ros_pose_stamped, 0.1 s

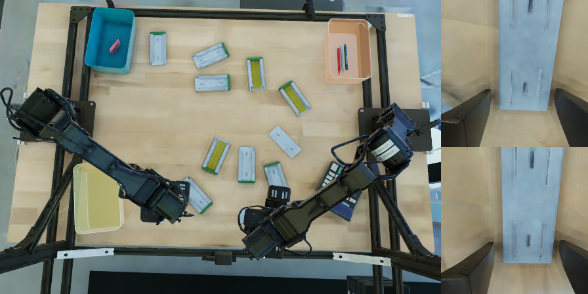R -276 -137 15, 1 1 -100, 99 -12 1, 52. L -200 189 14, 0 1 -100, 6 100 1, 52. Camera -246 18 1004, 18 0 -98, 2 -100 1
right_pose: {position: {x: -0.2759, y: -0.1370, z: 0.0146}, orientation: {x: -0.750, y: -0.662, z: -0.005, w: 0.000}}
right_gripper: {position: 0.0521}
left_pose: {position: {x: -0.1996, y: 0.1890, z: 0.0137}, orientation: {x: 0.029, y: 1.000, z: 0.003, w: 0.002}}
left_gripper: {position: 0.0521}

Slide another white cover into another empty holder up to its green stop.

right_pose: {position: {x: -0.2756, y: -0.1374, z: 0.0126}, orientation: {x: -0.751, y: -0.660, z: -0.005, w: 0.003}}
right_gripper: {position: 0.0277}
left_pose: {position: {x: -0.1995, y: 0.1889, z: 0.0123}, orientation: {x: 0.028, y: 1.000, z: 0.004, w: 0.001}}
left_gripper: {position: 0.0277}
